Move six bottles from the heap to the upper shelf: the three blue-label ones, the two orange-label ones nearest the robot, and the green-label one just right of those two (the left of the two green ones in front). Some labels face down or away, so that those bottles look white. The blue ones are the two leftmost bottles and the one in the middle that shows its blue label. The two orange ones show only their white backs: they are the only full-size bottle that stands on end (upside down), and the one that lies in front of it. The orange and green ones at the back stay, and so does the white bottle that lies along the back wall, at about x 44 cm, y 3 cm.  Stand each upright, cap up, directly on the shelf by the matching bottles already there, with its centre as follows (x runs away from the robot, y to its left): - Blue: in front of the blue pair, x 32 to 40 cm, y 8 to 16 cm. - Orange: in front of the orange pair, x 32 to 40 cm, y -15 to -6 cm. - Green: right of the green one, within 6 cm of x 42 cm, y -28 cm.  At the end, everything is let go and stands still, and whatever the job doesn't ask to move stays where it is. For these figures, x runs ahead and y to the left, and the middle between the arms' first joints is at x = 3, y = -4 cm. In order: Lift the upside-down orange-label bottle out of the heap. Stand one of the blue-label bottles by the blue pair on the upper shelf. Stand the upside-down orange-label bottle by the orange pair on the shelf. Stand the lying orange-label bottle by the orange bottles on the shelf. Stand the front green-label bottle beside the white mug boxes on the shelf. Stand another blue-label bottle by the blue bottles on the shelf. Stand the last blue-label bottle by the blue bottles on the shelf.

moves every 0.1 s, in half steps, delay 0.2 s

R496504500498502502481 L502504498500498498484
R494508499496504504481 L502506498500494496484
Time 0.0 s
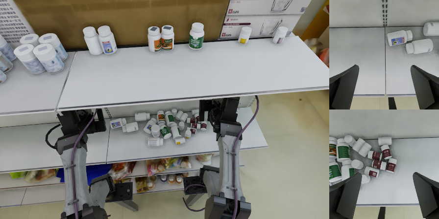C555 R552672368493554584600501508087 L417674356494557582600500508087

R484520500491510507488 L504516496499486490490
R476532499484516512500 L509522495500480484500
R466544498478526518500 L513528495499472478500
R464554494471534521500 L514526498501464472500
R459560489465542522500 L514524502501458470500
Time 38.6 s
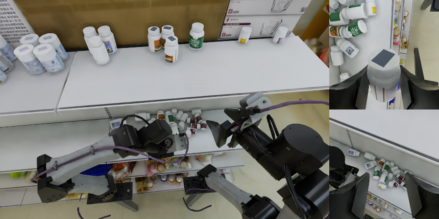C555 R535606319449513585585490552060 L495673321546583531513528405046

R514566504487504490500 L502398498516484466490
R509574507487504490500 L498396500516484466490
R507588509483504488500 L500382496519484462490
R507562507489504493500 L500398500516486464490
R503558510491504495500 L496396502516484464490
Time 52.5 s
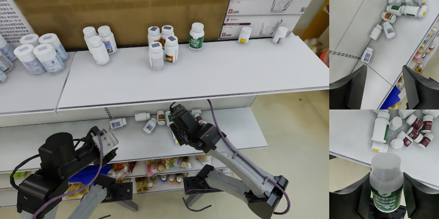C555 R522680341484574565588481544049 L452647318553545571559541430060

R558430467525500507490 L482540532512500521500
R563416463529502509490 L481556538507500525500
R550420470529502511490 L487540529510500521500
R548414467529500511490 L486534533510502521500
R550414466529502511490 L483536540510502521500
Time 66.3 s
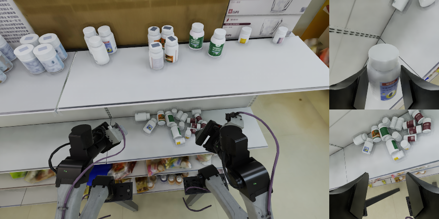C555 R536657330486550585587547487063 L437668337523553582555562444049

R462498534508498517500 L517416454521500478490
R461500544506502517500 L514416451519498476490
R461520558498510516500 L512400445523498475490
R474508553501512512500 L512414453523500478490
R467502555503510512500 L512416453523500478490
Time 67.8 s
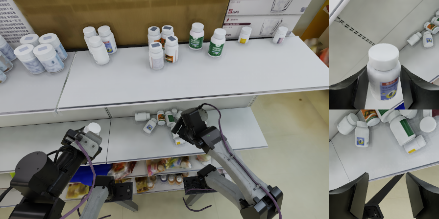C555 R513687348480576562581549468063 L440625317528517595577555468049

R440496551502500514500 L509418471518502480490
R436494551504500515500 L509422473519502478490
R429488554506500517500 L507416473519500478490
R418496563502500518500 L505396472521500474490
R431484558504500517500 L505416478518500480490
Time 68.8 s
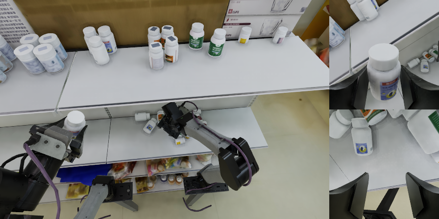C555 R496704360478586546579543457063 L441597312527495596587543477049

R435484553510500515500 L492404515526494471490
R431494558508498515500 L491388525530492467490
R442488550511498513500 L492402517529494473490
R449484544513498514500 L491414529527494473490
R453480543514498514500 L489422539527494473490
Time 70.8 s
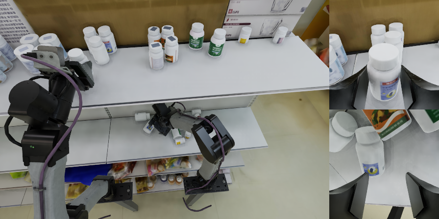C555 R484717369474588541576544453063 L437585357506478597600505495049

R475468525511498505500 L501478508513500491490
R475468525511498505500 L502482504511500493490
R475468525511498505500 L500484500509500493490
R475468525511498505500 L500478496511500493490
R479474522511498505500 L501478492511500493490
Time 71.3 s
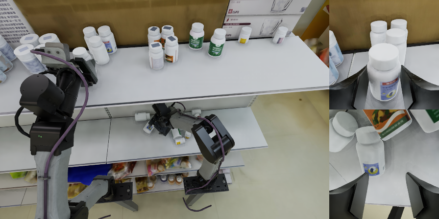C555 R483717369474587541576545453063 L437588363505481598600503495049

R490486515508498503500 L501480492511500495490
R497494508 L501480494509500495490
R499496506 L503480494509500495490
R499496506 L502484496507500495490
R499496506 L502486498507500495490
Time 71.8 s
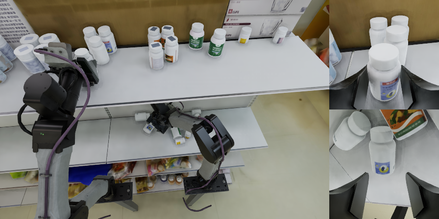C555 R481714371471585544575548455063 L437590365505483598600502496049

R499496506 L500486496507500495490
R499496508 L503486494507500495490
R499496506 L503486494507502495490
R500498504 L503486492507502495490
R502498504 L503486494507502495490
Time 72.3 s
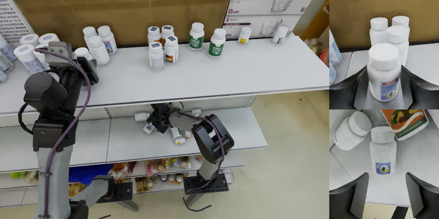C555 R480714371471585544575549456063 L437590365504483598600502496049

R502498504 L503486494507502495490
L503486492507502495490
L503486492507502495490
R502498504 L503486492507502495490
L503486492507502495490
L503486492507502495490
L503486492506502497490
L503488494
L502490496
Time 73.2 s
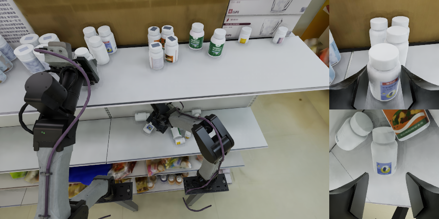C555 R480714372471585544575549456063 L437590366504482598600501496049

L502490496
L502490496
L502490498
L502492498
L502490496
L500490496
L502490496
L502492498
L500492498
R493500509502502502500 L502492500
R486500518506502503500 L504492502
R474512529507502505500 L504492504
R470524537507502505500 L506492503
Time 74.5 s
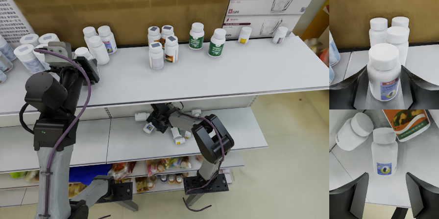C555 R480713372471584545575549457063 L437590366504482598600500496049

R470534531505502505500 L506490501506500501514
R473536525 L504488498506500501514
R476532517 L502490498504500500514
R476528513502500504500 L502490498
R479524510500500502500 L502490496
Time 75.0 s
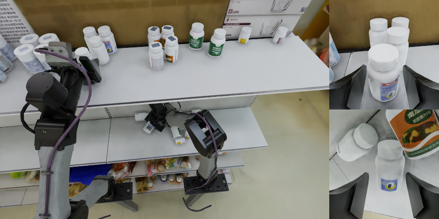C555 R477719378471583548575551458063 L437590366504481598600500496061

R483522506 L502488496
R486516502 L501488488
R490514499498500502500 L502486480
R490510497498502502489 L501482456
R492508497498502502489 L499482439
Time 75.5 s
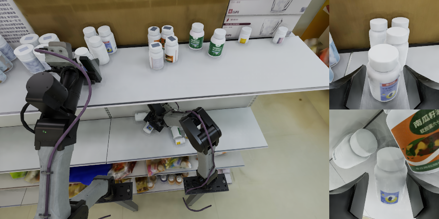C555 R475724379470583548575551458063 L437590366504481598600500496062

R492506497498500502492 L496464417
R492506497 L493444405502498500500
R492506497 L494440413
R492506497498502502460 L486440434496492500500
R492506497498502502460 L475446457490486501500
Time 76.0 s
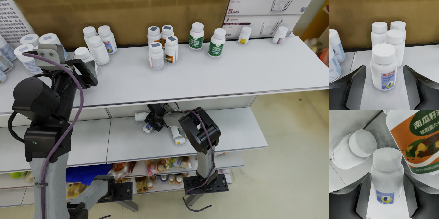C555 R475724380470583548575551458052 L437584357504479598600500496062

R493506495498500502460 L473458475488486501500
R493506495498500502460 L457514485484480502500
R493506495498500502460 L442560483482472502500
R497502490494500499490 L442562475486472500500
R502498482492500499490 L455542469494478501500
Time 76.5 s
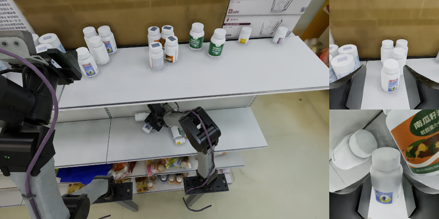C555 R475724380470583548575551458049 L431571349496476597600499504062

R516486468488500497490 L472514466502486502500
R528474453485500492490 L483506476502490502500
R535446444489498495490 L496494481
R535422440494498497490 L503494492
R531420443 L503494492
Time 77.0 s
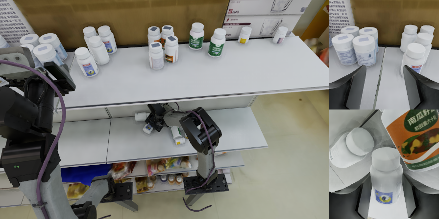C555 R476723378472584546576549457049 L422579345481481596598499519062

R532430435500494500490 L503494492
R531444425502492498490 L503494492
R532446417504490496490 L503494492
R526460433502492496490 L503494492
R528458437508492499490 L503494492
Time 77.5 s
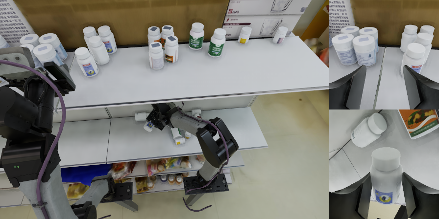C555 R479705372468580551574555462049 L422579345481481596598499519062

R534460435510492499490 L503494492
R537454424512488499490 L503494492
R529460441510490499490 L503494492
R531462441512490499490 L503494492
R540470436510490499490 L503494492
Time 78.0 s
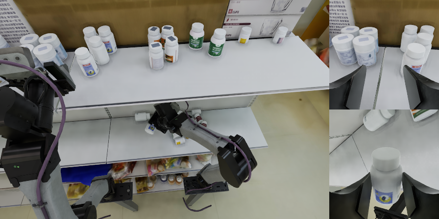C555 R482692362461572557574562472049 L422579345481481596598499519062

R547466425512488499490 L503494492
R539472440510492499490 L503494492
R539472442512490499490 L503494492
R543480441512490497490 L503494492
R552476432514488498490 L503494492
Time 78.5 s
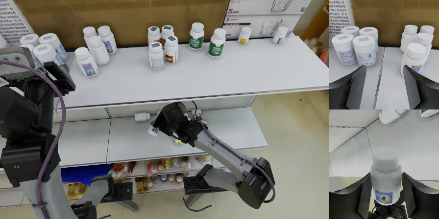C555 R487680354454562564571568485049 L422579345481481596598499519062

R541480444510490497490 L503494492
R541480446512490497490 L503494492
R543484445512488497490 L503494492
R550472435518486500490 L503494492
R541480446514488500490 L503494492
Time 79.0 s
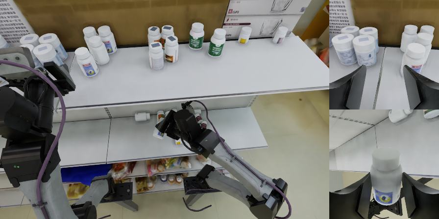C555 R494671345449552569570572497049 L422579345481481596598499519062

R535482446512486497490 L503494492
R533480445512484497490 L503494492
R537464438518482500490 L503494492
R530460447518486504490 L503494492
R528446447519484506490 L503494492
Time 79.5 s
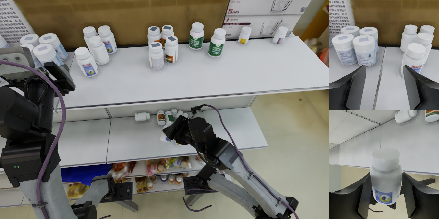C555 R502663337445542572568572510049 L422579345481481596598499519062

R526444447520482504490 L503494492
R533438441524482505490 L503494492
R526448449520484504490 L503494492
R524446450520482504490 L503494492
R527444457520486502490 L503494492
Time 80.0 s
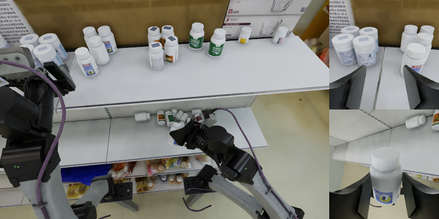C555 R508651328437528573563573527049 L422579345481481596598499519062

R533430456524486505490 L503494492
R527442459521488507490 L503494492
R519440460520486504490 L503494492
R514438463520484502490 L503494492
R511422457522480503490 L503494492
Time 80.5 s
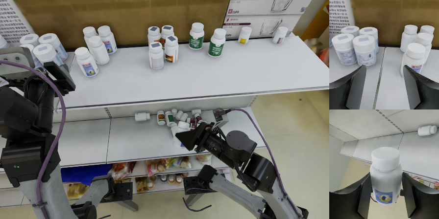C555 R513639322432516572559570540049 L422579345481481596598499519062

R502440466518480500490 L503494492
R495446477516484498490 L503494492
R488444482515484496490 L503494492
R486426480519482496490 L503494492
R488440482514484498490 L503494492
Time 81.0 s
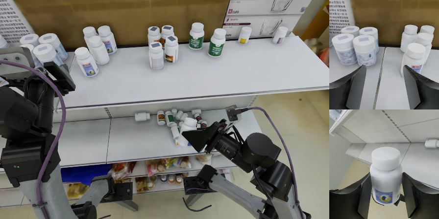C555 R516624317428504570555565552049 L422579345481481596598499519062

R486442486516484498490 L503494492
R481438488517484496490 L503494492
R475420491521482496490 L503494492
R479440491516486498490 L503494492
R474444497516486498490 L503494492
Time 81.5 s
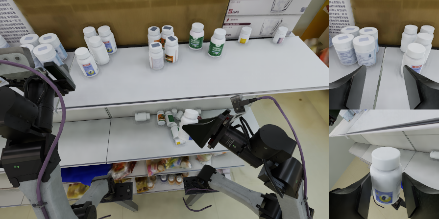C555 R515609316425497566552559562049 L422579345481481596598499519062

R472438499518486498490 L503494492
R468414502522486501490 L503494492
R471434503518488500490 L503494492
R465440510520490500490 L503494492
R462436514522492501490 L503494492
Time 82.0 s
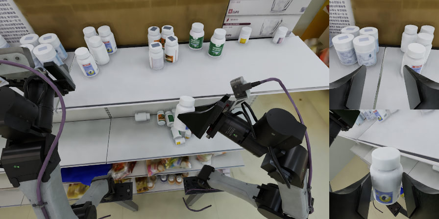C555 R510596318421492561549551571049 L422579345481481596598499519062

R459416523526494503490 L503494492
R466426518524496505490 L503494492
R457436521524494505490 L503494492
R451440520526492503490 L503494492
R446428530528494503490 L503494492
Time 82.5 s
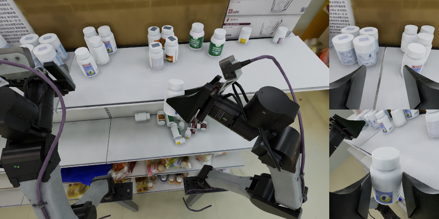C555 R503587323420490559550542575049 L422579345481481596598499519062

R457436521526494505490 L503494492
R451448526524496505490 L503494492
R448456528524496503490 L503494492
R442446533528496505490 L503494492
R453450523525496507490 L503494492
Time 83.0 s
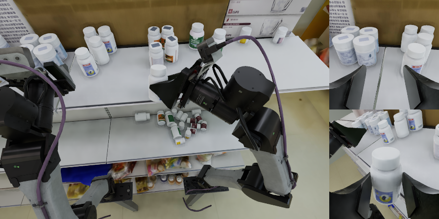C555 R493581331419488558552533579049 L422579345481481596598499519062

R451458526524496505490 L503494492
R448462528524498505490 L503494492
R443456536528498505490 L503494492
R459456523525498507490 L503494492
R457460527523500507490 L503494492
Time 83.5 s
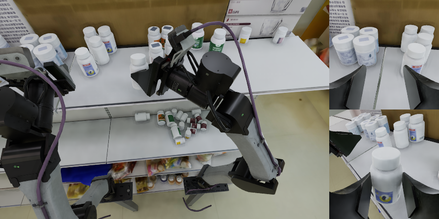C555 R480580341419488557554523581049 L422579345481481596598499519062

R454462529525500507490 L503494492
R445460538527502507490 L503494492
R459466527521500507490 L503494492
R456472529521500507490 L503494492
R456472531521502507490 L503494492
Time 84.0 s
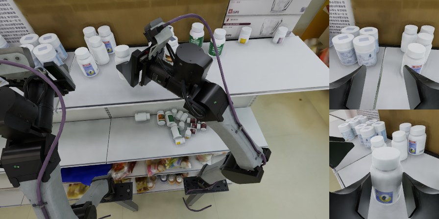C555 R468581350419486557555513582049 L422579345481481596598499519062

R456468531523502507490 L503494492
R447482538520502504490 L503494492
R443492540518502502490 L503494492
R461486526516500504490 L503494492
R467490520514500504490 L503494492
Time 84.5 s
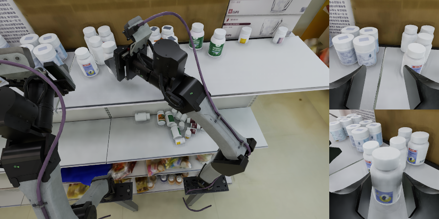C555 R458584359419486557557505582049 L422579345481481596598499519062

R474490513512498503490 L503494492
R479486510509498505490 L503494492
R479496508506498503490 L501494492
R481502506504498502490 L503494492
R486498502504498502490 L503494492
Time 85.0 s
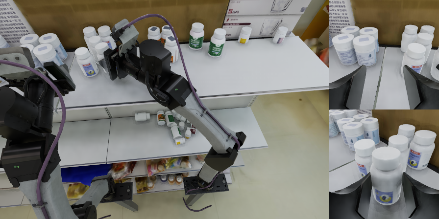C555 R451589365419488558558501581049 L422579345481481596598499519062

R490496499 L503494492
R488500501502498502490 L503494492
R486506502 L503494492
R483512504500498500490 L503494492
R483512504 L503494492
R484514502498498498490 L503494492
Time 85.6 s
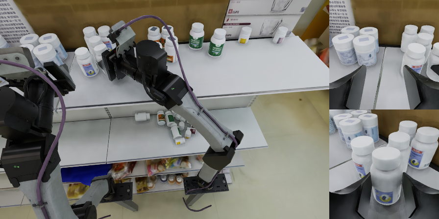C555 R450591366419490558558500581049 L422579345481481596598499519062

R483518504 L503494492
R483516504 L503494492
R484516502 L503494492
R484516502 L503494494
R486516502 L500496496
R486516502
R486516502
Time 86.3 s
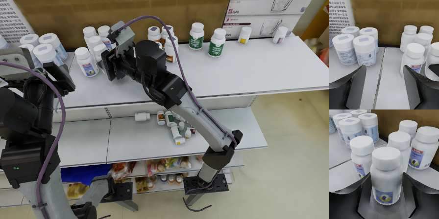C555 R449591366419490558558500581049 L423579345481481596598499519062

R486516502
R486516502
R486516502
R488516501
R490516499
R492516499
R492516499
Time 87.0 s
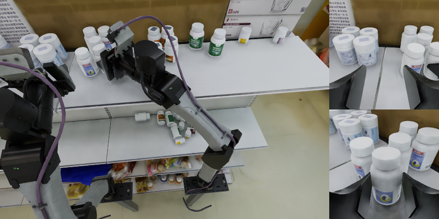C555 R448591367419489558558500581049 L423579345481480596598499519062

R492516499
R494516499
R494516499
R496516500
R496516500496498496490
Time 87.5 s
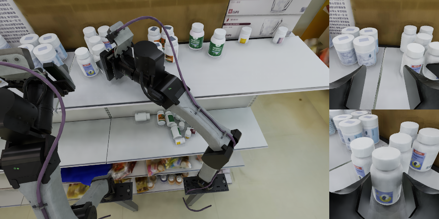C555 R448591367419489558558500581049 L423579345481480596598500519062

R496516498496498496490
R498516498496498496490
R498516498496498496490
R498516498496498496490
R498516498496498496490
